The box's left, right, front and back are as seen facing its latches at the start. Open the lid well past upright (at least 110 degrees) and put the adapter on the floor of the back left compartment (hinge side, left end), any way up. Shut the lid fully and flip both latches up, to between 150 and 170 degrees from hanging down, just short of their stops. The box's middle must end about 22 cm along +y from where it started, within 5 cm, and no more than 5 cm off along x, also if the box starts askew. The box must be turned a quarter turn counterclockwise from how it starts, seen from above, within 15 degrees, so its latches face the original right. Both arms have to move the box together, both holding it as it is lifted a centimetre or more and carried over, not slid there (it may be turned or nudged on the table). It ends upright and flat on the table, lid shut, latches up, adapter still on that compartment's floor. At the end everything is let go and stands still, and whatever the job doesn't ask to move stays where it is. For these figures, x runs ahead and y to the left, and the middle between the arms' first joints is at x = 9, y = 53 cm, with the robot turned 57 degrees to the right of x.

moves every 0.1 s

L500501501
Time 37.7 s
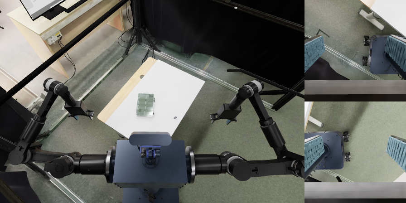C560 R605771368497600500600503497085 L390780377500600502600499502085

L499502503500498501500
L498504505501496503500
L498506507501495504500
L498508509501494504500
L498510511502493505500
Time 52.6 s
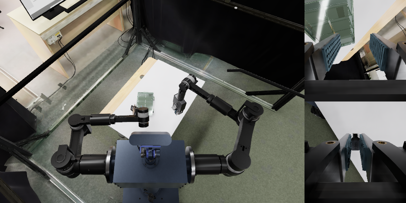C560 R547819409500600500450500587012 L473805417484570570404472505045

hold
L502502500500504503500
L506504499500508506500
L508506498499510508500
L509506498499512510500
L510506498499513510500
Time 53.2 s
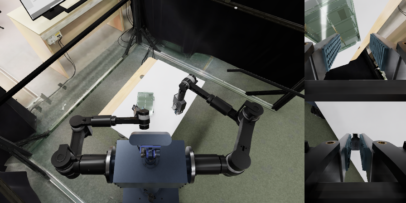C560 R547819409500600500450500587012 L476807416486568572411459522045

L510507498499513510500
L509507498499512510500
L510507498499512510500
L510506498499513510500
L510506498499513510500
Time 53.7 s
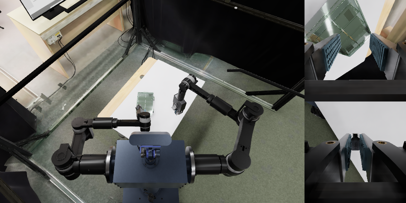C560 R547819409500600500450500587012 L481811416491567573430443543045

L509507498499512510500
L509507498499512510500
L510507498499513510500
L510507498499513509500
L510506498499512509500
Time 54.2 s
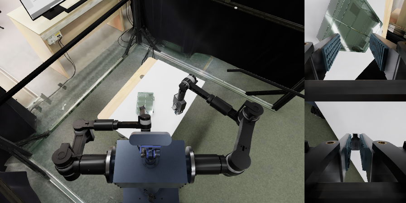C560 R547819409500600500450500587012 L487814414496568574455433559045

L509506498499512510500
L509507498499513510500
L510507498499513510500
L509507498499512510500
L510506498499512510500
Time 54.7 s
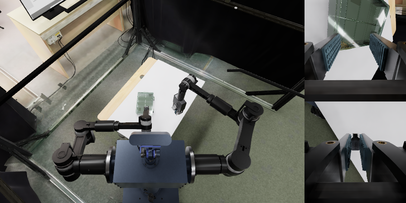C560 R547819409500600500450500587012 L492818413500569573486428568045

L509507499499512510500
L509508499499511509500
L505509500500506505500
L502510502
L501510502
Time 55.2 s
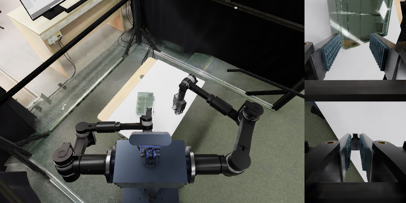C560 R547819409500600500450500587012 L495822414502569572502428569045

L500506501
L500506501
L501507502
L500507502
L500507501
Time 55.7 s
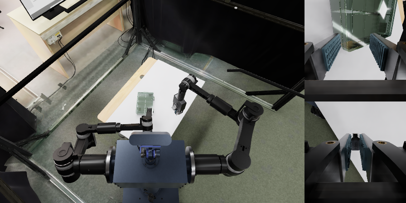C560 R547819409500600500450500587012 L495826415502569572502428569045

L500506501
L500503501
L500503501
L500504502
L500504502
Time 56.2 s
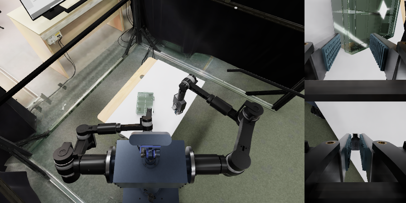C560 R547819409500600500450500587012 L495828415502569572502428569045

L500504502
L501503501
L501503501
L500503501
hold
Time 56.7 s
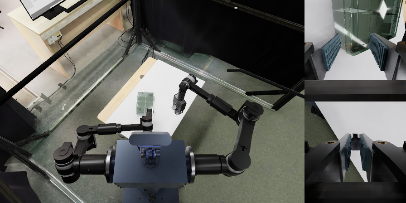C560 R547819409500600500450500587012 L495830416502569572502428569045

L500500501
L500500502
L500500503
L500500503
L500500502
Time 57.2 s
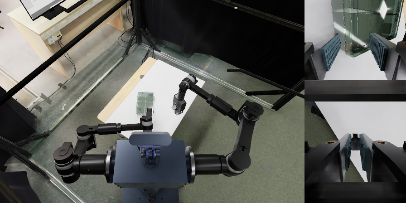C560 R547819409500600500450500587012 L495830417502570572502428570045

L500500502
hold
L501501502
L501501502
L500500502
